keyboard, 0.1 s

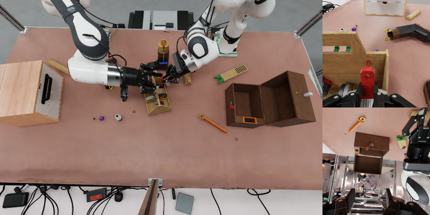R 0 562 320, 93 35 7, -9 6 99, 58. L 18 798 463, -78 60 -17, -22 -1 98, 22. Camera 936, 0 95 32, 100 0 0

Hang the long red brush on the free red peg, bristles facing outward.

L> a3 f1 x22
